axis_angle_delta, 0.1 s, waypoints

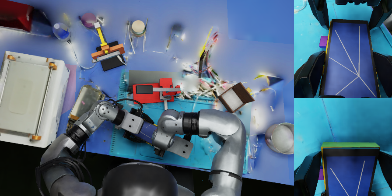R 140 -52 17, -5 -10 -99, -92 40 1, 68. L 165 4 25, -35 -79 -50, -92 40 2, 63. Camera 159 8 873, 14 0 -99, 4 -100 1

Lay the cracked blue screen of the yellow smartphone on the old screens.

right position: -0.1 0.1 0.0; rotation: 0.25 0.01 -0.97 0.1; gripper: 5.2
left position: 0.0 0.0 0.8; rotation: -0.31 -0.92 -0.22 0.5; gripper: 4.7
